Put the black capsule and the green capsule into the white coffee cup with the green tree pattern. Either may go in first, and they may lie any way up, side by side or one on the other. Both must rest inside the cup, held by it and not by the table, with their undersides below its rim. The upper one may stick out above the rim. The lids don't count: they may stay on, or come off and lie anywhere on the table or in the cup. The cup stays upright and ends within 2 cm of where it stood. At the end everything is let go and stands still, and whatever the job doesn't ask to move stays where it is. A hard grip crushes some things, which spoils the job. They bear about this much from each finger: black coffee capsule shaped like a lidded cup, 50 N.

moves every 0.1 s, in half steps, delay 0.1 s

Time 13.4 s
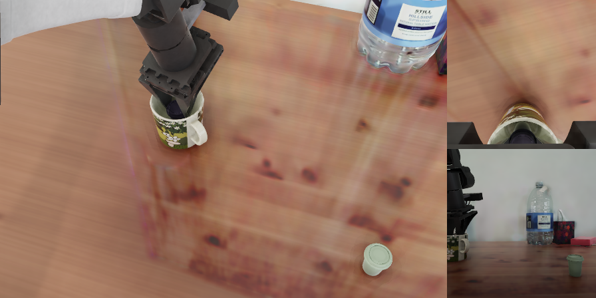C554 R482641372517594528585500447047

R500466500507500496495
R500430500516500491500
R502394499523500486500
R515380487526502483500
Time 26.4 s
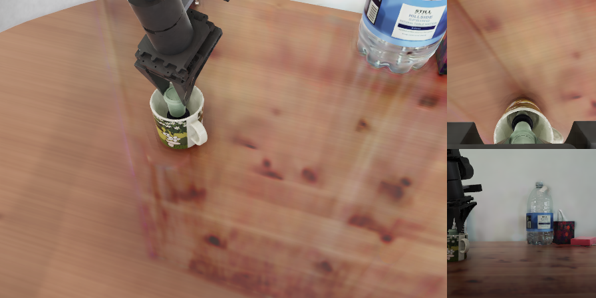C554 R481633371518594528585500447033

R499500498500500500514
R499488498502500499512
R499476498506500498500
R498444494512500492506
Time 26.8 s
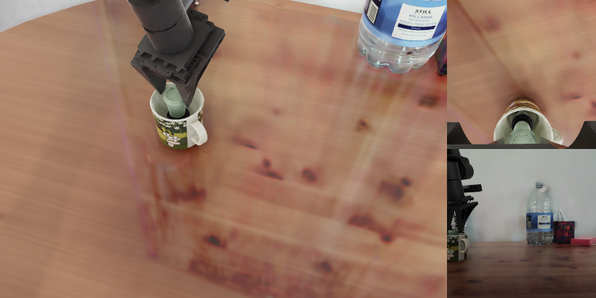C554 R481633371518594528585500447046

R495410491519500488507
R488390483525500486523
R481382473527500485519
R479414467518500490513
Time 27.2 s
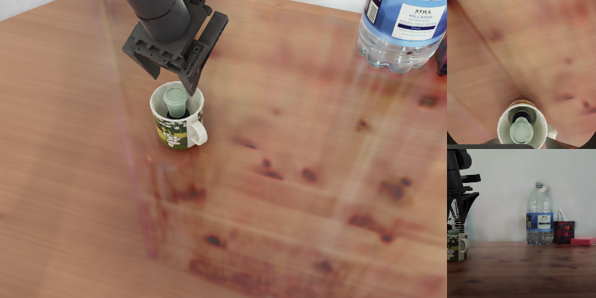C554 R481621370523590537585500447074

R479448469511500494500
R484480478
R486496482
R489494487
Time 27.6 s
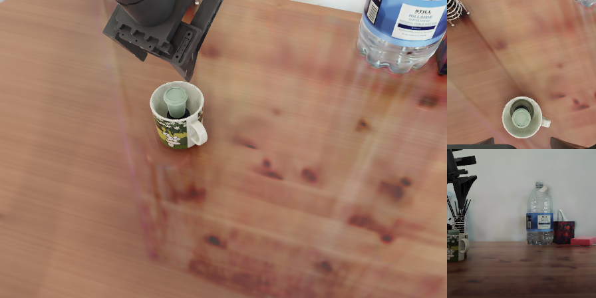C554 R480616368526588541585500447073

R489492487
R489492487
R489492487
R492488490
